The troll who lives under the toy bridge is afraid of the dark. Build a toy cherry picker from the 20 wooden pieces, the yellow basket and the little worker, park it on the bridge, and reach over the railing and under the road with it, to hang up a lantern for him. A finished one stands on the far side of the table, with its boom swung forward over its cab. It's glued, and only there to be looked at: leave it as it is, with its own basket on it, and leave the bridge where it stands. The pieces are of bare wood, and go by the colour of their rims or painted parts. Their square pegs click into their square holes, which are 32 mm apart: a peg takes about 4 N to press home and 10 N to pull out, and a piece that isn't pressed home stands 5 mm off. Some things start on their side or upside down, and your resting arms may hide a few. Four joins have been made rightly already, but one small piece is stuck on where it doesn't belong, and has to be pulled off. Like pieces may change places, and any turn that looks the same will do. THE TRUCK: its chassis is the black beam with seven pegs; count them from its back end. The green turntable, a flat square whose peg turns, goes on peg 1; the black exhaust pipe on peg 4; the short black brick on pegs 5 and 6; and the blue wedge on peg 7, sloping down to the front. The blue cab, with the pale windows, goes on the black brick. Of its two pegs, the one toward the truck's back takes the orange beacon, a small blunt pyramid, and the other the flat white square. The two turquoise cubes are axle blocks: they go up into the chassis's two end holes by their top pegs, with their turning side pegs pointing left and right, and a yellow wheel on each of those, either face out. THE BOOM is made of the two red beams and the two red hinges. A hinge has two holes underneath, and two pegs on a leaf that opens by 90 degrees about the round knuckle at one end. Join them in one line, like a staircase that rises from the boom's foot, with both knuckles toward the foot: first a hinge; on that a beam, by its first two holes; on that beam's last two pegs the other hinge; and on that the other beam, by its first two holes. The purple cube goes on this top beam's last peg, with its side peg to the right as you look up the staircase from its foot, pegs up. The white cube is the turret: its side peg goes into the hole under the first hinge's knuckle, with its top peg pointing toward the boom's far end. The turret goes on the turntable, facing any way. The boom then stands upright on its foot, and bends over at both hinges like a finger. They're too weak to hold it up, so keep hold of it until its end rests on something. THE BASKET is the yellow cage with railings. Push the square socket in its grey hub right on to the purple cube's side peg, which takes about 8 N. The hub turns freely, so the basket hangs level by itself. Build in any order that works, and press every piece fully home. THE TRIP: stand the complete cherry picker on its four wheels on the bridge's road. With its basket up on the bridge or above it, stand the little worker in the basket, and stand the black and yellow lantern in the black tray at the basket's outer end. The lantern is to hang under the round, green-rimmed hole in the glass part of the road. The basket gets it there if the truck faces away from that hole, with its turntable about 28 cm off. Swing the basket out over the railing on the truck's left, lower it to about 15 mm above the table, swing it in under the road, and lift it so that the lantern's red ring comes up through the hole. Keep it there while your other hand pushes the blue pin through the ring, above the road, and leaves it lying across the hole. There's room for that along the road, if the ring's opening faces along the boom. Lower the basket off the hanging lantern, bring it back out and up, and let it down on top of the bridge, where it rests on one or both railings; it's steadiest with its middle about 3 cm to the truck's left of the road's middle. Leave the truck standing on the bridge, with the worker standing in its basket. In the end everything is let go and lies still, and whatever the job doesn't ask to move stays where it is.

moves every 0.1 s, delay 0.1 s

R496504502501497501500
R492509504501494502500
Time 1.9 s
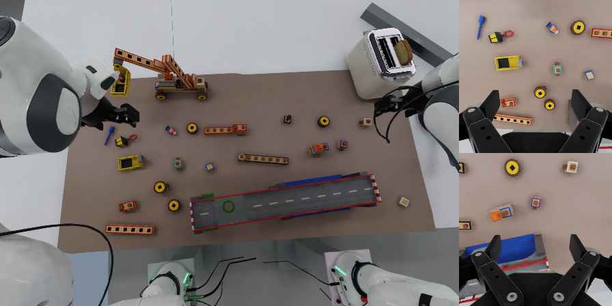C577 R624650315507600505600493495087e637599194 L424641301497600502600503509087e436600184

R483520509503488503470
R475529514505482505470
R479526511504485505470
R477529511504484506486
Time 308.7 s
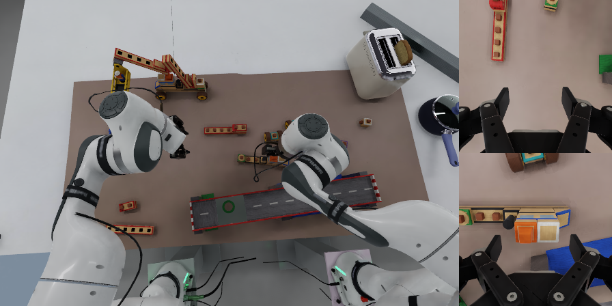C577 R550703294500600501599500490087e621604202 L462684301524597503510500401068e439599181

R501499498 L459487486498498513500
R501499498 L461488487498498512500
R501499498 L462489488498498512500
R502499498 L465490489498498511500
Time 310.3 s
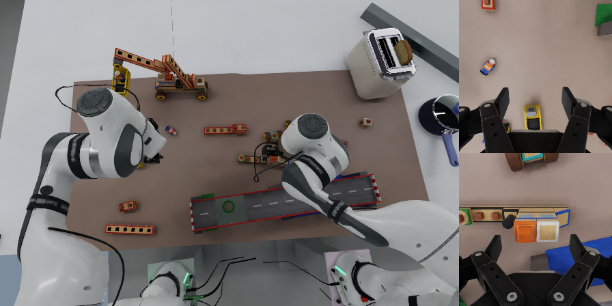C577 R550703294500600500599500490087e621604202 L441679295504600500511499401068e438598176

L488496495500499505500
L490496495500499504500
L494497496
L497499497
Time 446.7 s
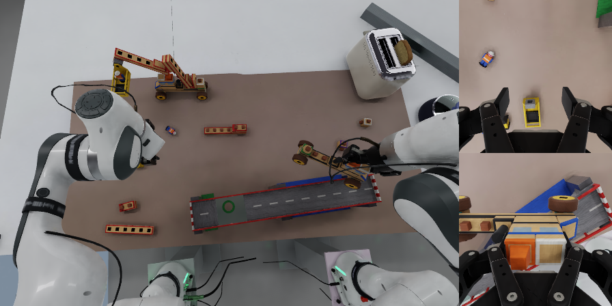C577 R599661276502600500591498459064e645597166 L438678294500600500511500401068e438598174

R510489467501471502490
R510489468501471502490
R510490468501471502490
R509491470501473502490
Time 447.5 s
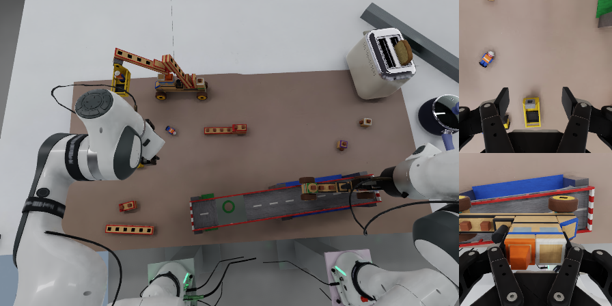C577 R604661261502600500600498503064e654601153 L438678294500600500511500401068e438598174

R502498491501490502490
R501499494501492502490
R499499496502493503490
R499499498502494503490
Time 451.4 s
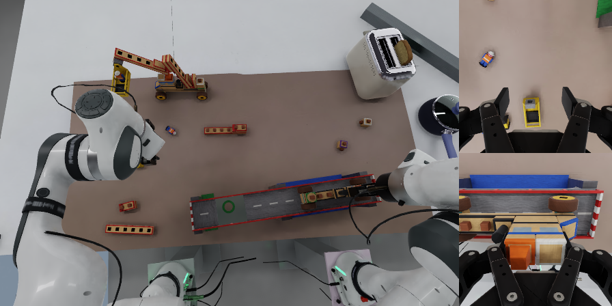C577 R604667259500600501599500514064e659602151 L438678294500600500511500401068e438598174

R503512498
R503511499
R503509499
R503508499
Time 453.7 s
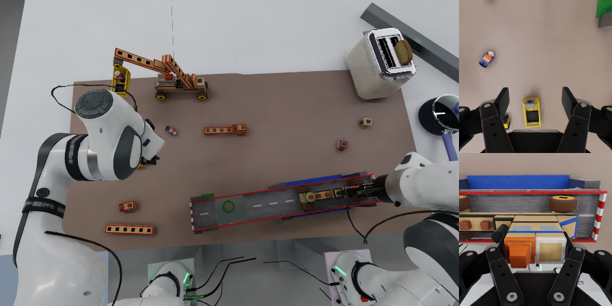C577 R605671259499600502599500514073e659603150 L438678294500600500511500401068e438598174

hold
hold
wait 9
R499494501
R499488501
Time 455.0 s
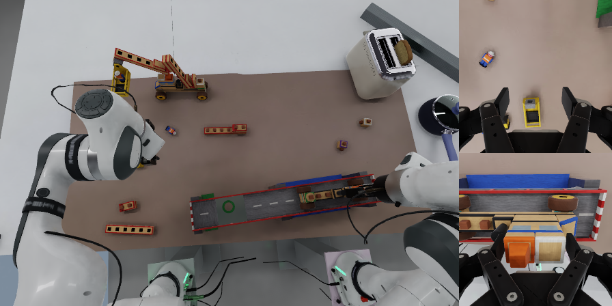C577 R605671258500600501599500514079e659603150 L438678294500600500511500401068e438598174

R499474501
R498463501
R498455502499499500500
R498451504499498500500
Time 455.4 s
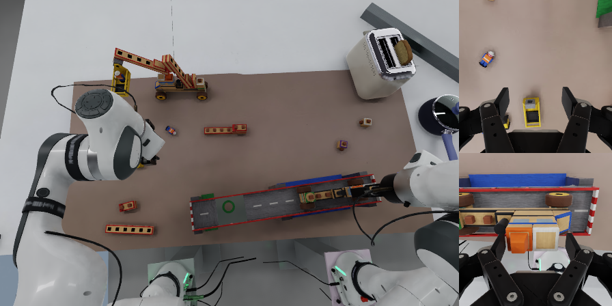C577 R606663258500600501599500513079e659603150 L438678294500600500511500401068e438598174

R503459513497493497478
R507468523495490495478
R513484536492486493479
R519496546491484491494
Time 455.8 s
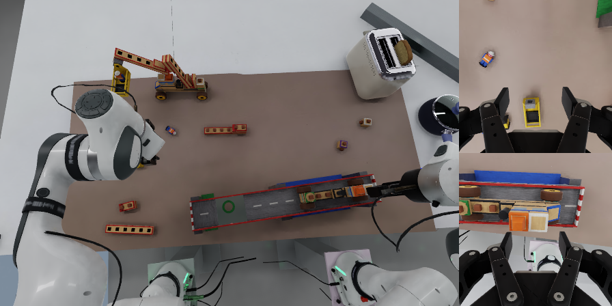C577 R608650259501600500598499520060e657601153 L438678294500600500511500401068e438598174

R519503545492486490500
R518512543492486490500
R518517541492486490500
R519519538493486490500
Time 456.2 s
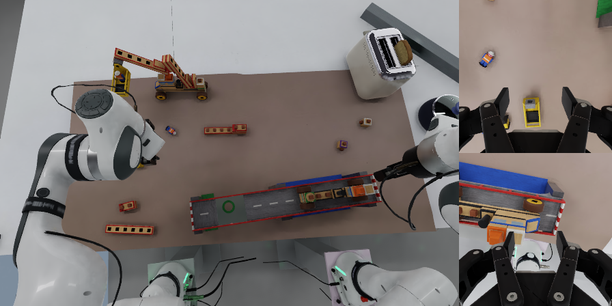C577 R615651271509599492594495534057e651598166 L438678294500600500511500401068e438598174

R520523537493486490500
R519526536493485491500
R519528537493485491500
R514522530495489493500
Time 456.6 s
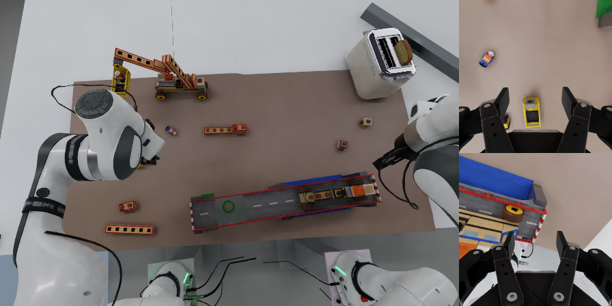C577 R621658280518597486587491548057e645597176 L438678294500600500511500401068e438598174

R514523532496489493500
R515524535496487492500
R518527538496486492500
R513522532497489493500
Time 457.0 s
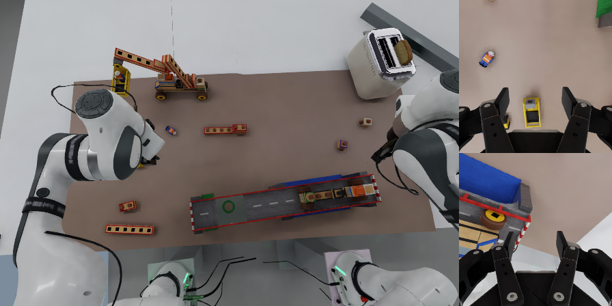C577 R626665287525595482581489558057e641597184 L438678294500600500511500401068e438598174

R514525534497489493500
R515526536496487493500
R518529539496485492500
R514523533497488493500
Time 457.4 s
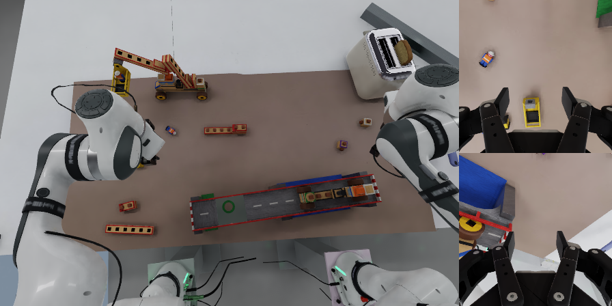C577 R632672295532593481573489567057e637598192 L438678294500600500511500401068e438598174

R514525534496488493500
R515525536496487493500
R517528539495486492500
R514523533497489493500
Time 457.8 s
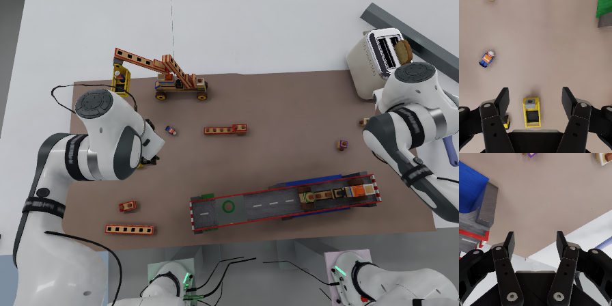C577 R637680302540590480564489576057e633601200 L438678294500600500511500401068e438598174

R514525535496488493500
R515526537496486493500
R517528540496485492500
R513523533497488493500
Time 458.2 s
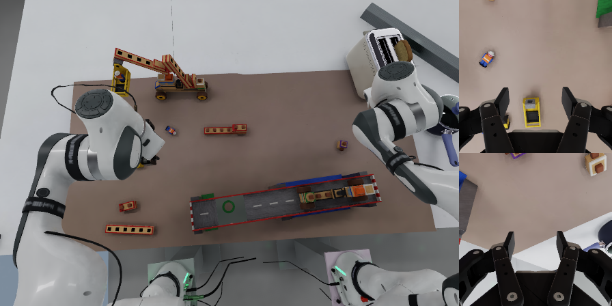C577 R641686309546587479556490582057e630604207 L438678294500600500511500401068e438598174

R513525534496488493500
R514526537496486493500
R516528541495485492500
R512523534497488493500
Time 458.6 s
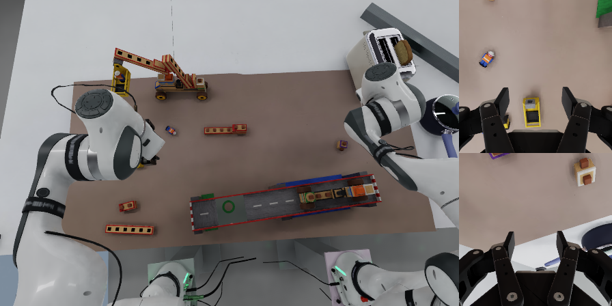C577 R647694316552583480546492589057e627608214 L438678294500600500511500401068e438598174

R513525535496487493500
R513526538496486493500
R515528540496485492500
R511524535497487493500
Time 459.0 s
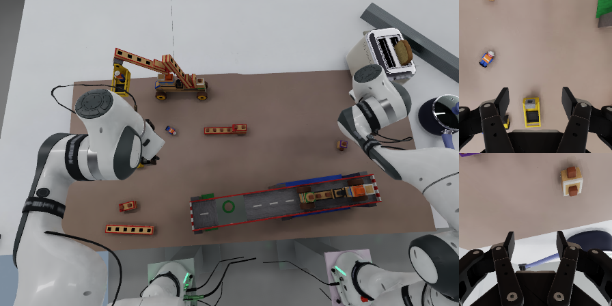C577 R652701324559579482535495593057e625613222 L438678294500600500511500401068e438598174

R509523532497489494500
R506520528498490495500
R505517527498490496500
R504516524499491496500
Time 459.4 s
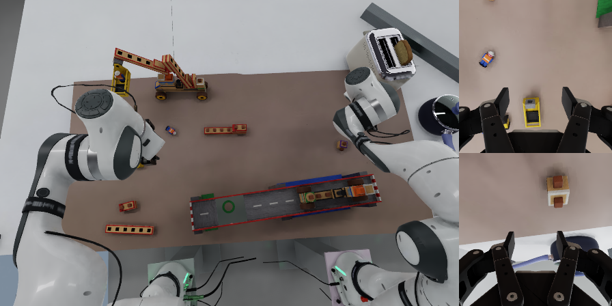C577 R657709331565574484525498597057e623619228 L438678294500600500511500401068e438598174

R502514522500492496500
R501512520500493497500
R499509518500494497500
R498508516500494498500
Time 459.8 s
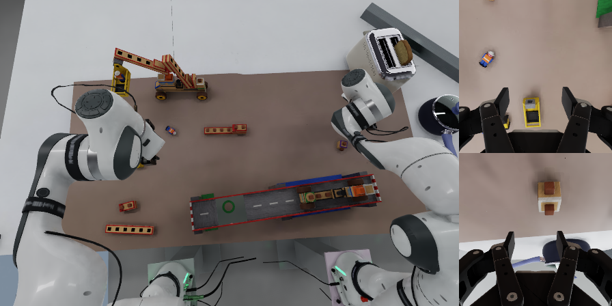C577 R660712334567573486521500598057e623622231 L438678294500600500511500401068e438598174

R498509516501494498500
R497510515501494498500
R497511514501494498500
R497509513501495498500
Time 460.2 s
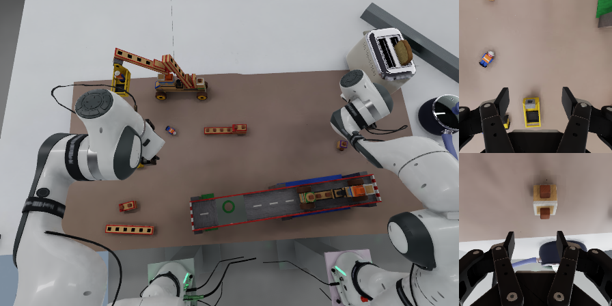C577 R660714336568572486519501598057e623623233 L438678294500600500511500401068e438598174

R496506512501496498500
R496504511501496498500
R495503511501496499500
R495502511501496499500
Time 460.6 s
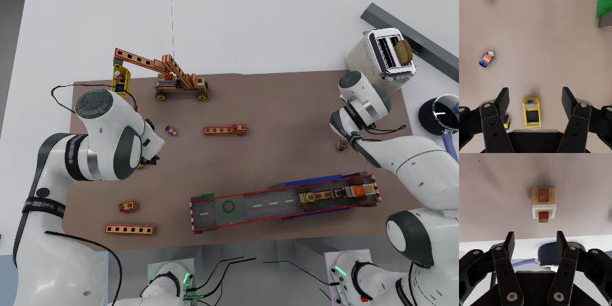C577 R661715336569572487518501598057e623624233 L438678294500600500511500401068e438598174

R495503511501496499500
R495503509501497499500
R496503506
R498502504
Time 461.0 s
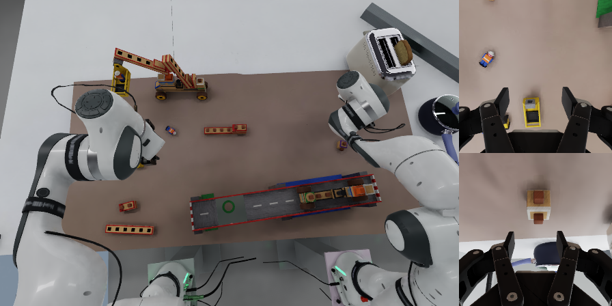C577 R660716338569571489515500599057e622624234 L438678294500600500511500401068e438598174

hold
hold
hold
hold
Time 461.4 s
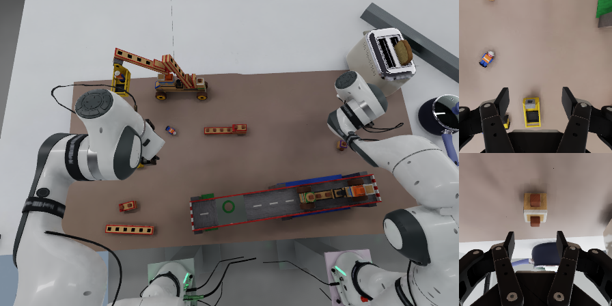C577 R659716339570571490515500599057e622625234 L438678294500600500511500401068e438598174

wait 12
R500493498
R500487498
R500469498501500501500
R500453498500500502500
R501435496500500504500
R500425495499499506500
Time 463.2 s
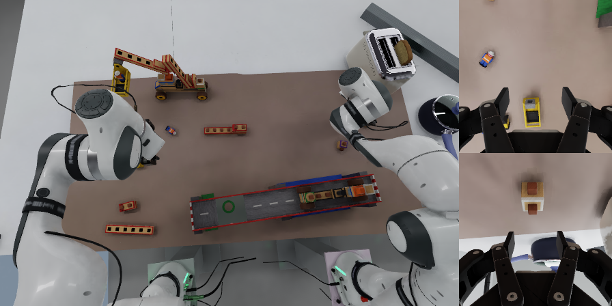C577 R659709340569571491515498599057e623623232 L438678294500600500511500401068e438598174

R499434494499499511500
R497447493499499515500
R496473493499499521500
R495493493499499524500
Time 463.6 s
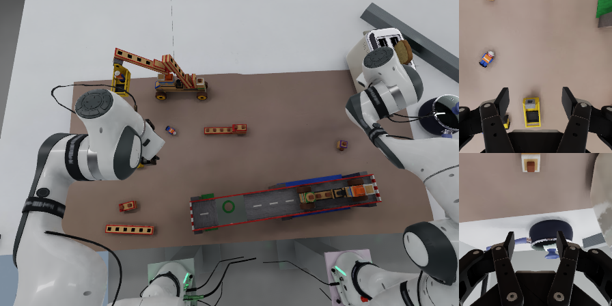C577 R660688340563577493513498599057e627617227 L438678294500600500511500401068e438598174

R495507494500498527500
R494514496501497529500
R493517494501497529500
R492518492501497530500
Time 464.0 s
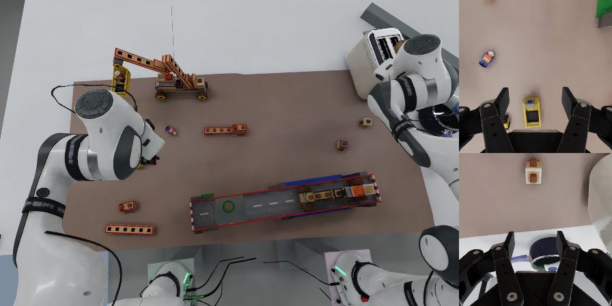C577 R661687340546589494513500599057e632614224 L438678294500600500511500401068e438598174

R491519491502497530500
R490521491502497530500
R490523491502497529500
R489524491503497529500
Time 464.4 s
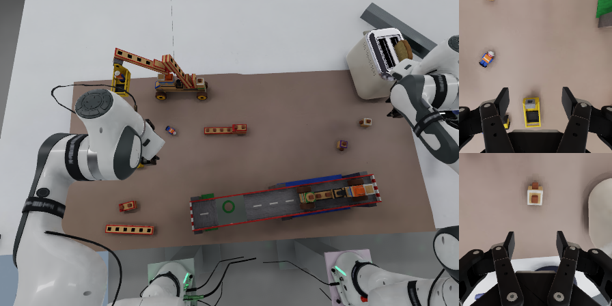C577 R661693339516599497510502599057e639612223 L438678294500600500511500401068e438598174

R489524491503497529500
R489524492503497529500
R490523492503497529500
R490523494503498529500
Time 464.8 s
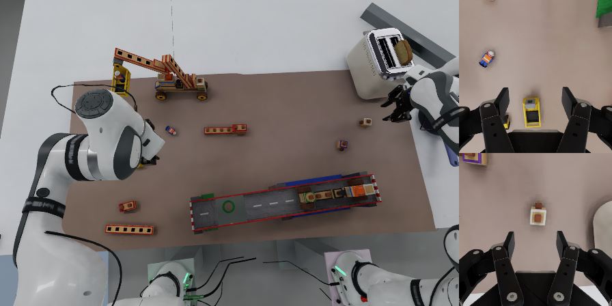C577 R660700338488599499507502600057e645612223 L438678294500600500511500401068e438598174

R490525497503498529500
R490528499503498528500
R490522500502498520500
R491520500501498515500
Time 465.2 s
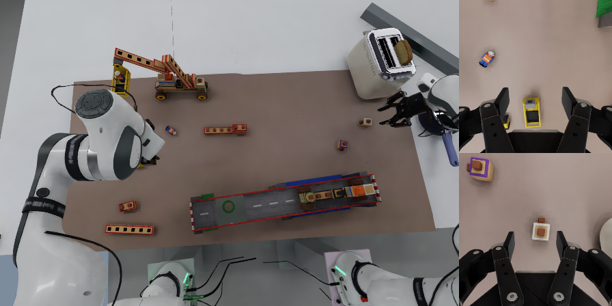C577 R660705336465594502506500600057e650613223 L438678294500600500511500401068e438598174

R488517501501499511500
R487514501500499510500
R488513501500499509500
R490512500501499508500
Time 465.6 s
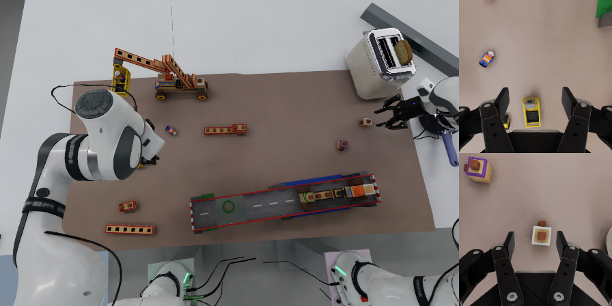C577 R659711336456590502505500600057e653615226 L438678294500600500511500401068e438598174

R491511500501499507500
R492511500501499506500
R492511501501500505500
R492510501501500505500
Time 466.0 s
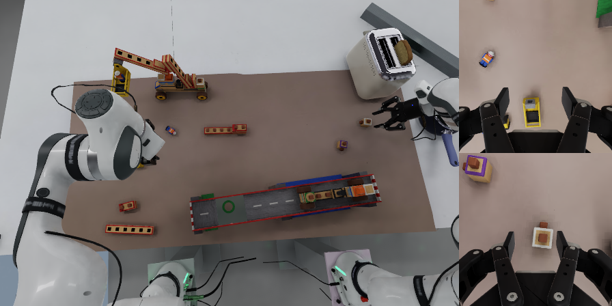C577 R659714336454589502504500600057e653616227 L438678294500600500511500401068e438598174

R492508502501500505500
R493506503501500505500
R493505503501501505500
R493504503501501504500
